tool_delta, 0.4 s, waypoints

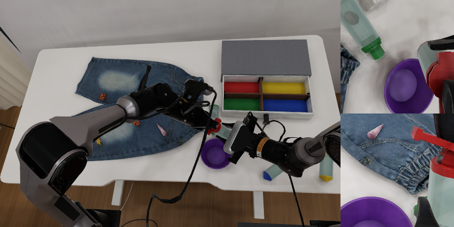R 59 745 275, -68 49 54, 49 -25 84, 35. L 18 692 281, 55 84 0, 70 -46 -55, 0. Camera 856, -13 90 42, 99 14 0

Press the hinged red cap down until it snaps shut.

R505502501499504500465 L489500508499497499500
